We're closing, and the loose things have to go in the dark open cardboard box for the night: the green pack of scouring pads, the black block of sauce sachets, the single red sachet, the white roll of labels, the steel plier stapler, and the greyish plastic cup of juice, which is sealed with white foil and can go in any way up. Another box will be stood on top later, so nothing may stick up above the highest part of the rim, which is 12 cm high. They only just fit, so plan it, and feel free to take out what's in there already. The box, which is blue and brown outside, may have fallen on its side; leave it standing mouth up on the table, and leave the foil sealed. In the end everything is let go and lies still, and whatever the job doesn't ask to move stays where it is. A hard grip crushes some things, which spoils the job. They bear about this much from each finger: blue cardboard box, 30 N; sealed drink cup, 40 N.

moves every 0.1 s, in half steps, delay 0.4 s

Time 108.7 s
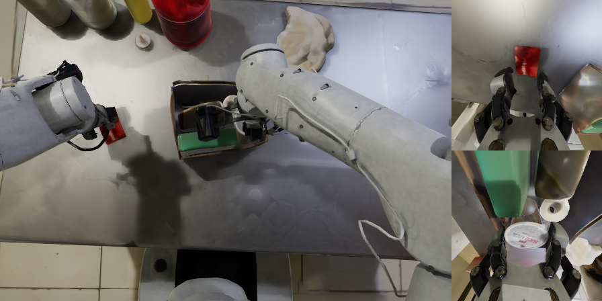C585 R519694281495599490483509598082e562583241 L431703281497600508592500538045e408579235

R502500500500502500508 L500500500500500500524
L500500500500500500506
hold
hold
hold
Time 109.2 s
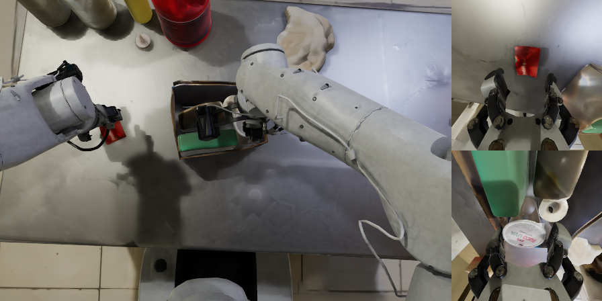C585 R519694281495599491483509598090e562583241 L431703281497600508592500538078e408579235

R500474500 L502526500
R500448500 L502552498
R511432504502502500500 L503554495
R523430504502506502500 L502542498
R523444504502506502500 L502526502
